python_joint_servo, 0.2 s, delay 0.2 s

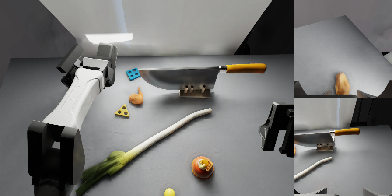R joints 0 72 73 -40 -1 0, 341 -248 249, 77 1 -63, 1 -100 -1, 72. L joints -8 150 132 -52 -53 -67, 563 286 35, 31 76 -57, 93 -37 1, 54. Camera 142 32 736, 49 2 -87, 5 -100 0
right.servo_j([0.006, 1.250, 1.266, -0.705, -0.011, 0.006])
right.gripper.move(0.072)
left.servo_j([-0.135, 2.616, 2.301, -0.916, -0.924, -1.161])
left.gripper.move(0.054)

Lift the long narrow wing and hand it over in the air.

left.servo_j([-0.114, 2.641, 2.289, -0.871, -0.893, -1.126])
